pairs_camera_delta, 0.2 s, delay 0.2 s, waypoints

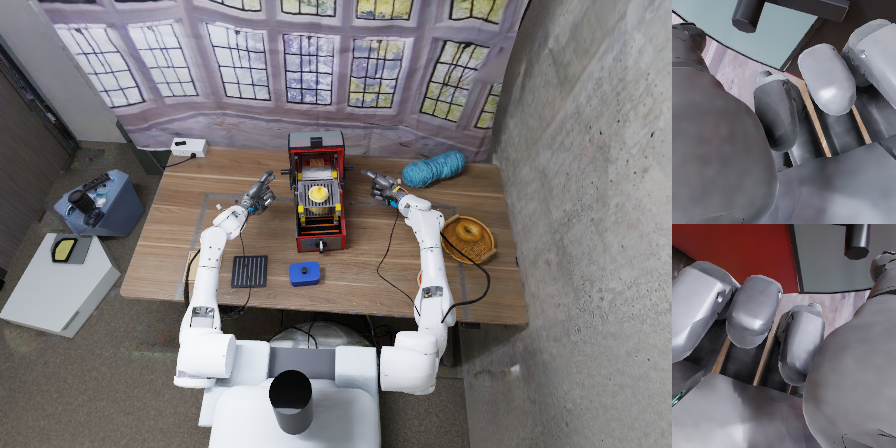R 104 -183 1436, -92 -34 18, -20 0 -98, 49, tips -49 -136 238, -47 -196 238, -15 -137 142, 7 -135 145, 23 -142 130. L -229 -172 1415, 70 -70 17, -4 20 98, 49, tips -41 135 233, -40 194 233, -12 139 145, 10 140 147, 28 145 133. Camera 1350, 2 -52 -86

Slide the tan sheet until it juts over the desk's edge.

R: position x=+8 y=-1 z=-11 rotation rx=+4.1 ry=+4.7 rz=-8.0 grip=+4 thumb thumb_x=+0 thumb_y=+0 thumb_z=+0 index index_x=+0 index_y=+0 index_z=+0 | L: position x=-30 y=+22 z=-15 rotation rx=+2.3 ry=-0.5 rz=-0.6 grip=+3 thumb thumb_x=+0 thumb_y=+1 thumb_z=+0 index index_x=+0 index_y=+0 index_z=+0 middle middle_x=+0 middle_y=+0 middle_z=+0
